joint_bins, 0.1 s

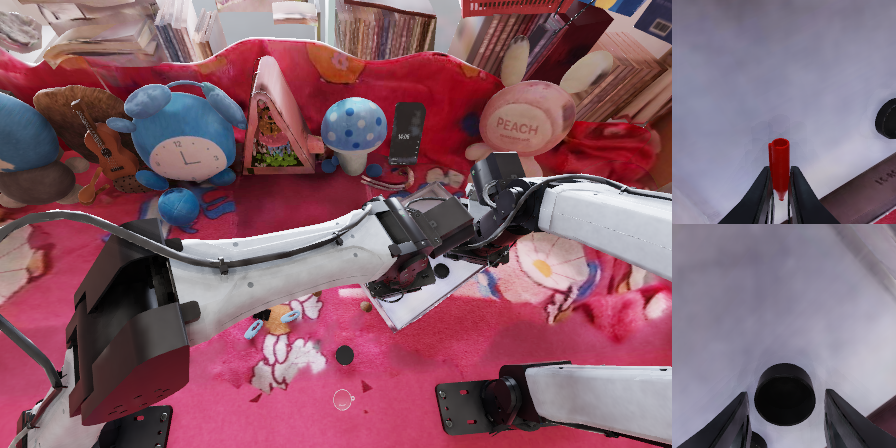R joints 1 85 44 -40 1 16, 258 -307 20, 14 -1 -99, -25 -97 -3, 44. L joints -67 134 113 -52 1 -74, 202 -173 35, 10 -26 -96, 10 -96 27, 12. Camera 35 -26 547, 50 -7 -86, -7 -100 4

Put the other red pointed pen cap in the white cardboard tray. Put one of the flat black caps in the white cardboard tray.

128 124 134 118 128 128 117 128 128 129 127 128 128 61
